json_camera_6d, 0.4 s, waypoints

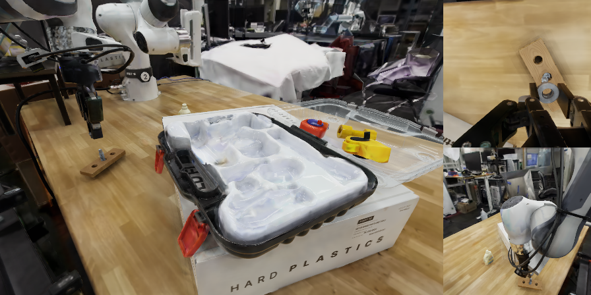R -299 -36 531, 3 94 34, -66 -24 72, 24. Camera 330, 0 -87 -50
{"arm": {"position": [-0.299, -0.036, 0.531], "rotation": [-0.755, 0.239, -0.611, -0.655, -0.238, 0.717], "gripper": 0.024}}

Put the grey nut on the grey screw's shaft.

{"arm": {"position": [-0.297, -0.018, 0.541], "rotation": [-0.756, 0.242, -0.608, -0.654, -0.241, 0.717], "gripper": 0.000}}
